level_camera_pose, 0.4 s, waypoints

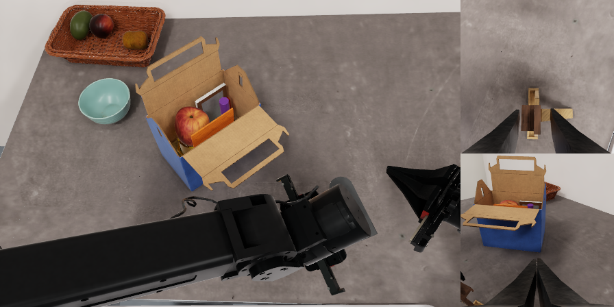R 218 488 239, -72 21 66, 67 0 74, 0. L 114 555 183, 42 82 39, 35 25 -90, 25. Camera 710, -5 87 50, 100 5 0
R554622310428521566567500574000 L528639296542582539535525410025

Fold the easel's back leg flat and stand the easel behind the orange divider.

L529640296542582539535525410000
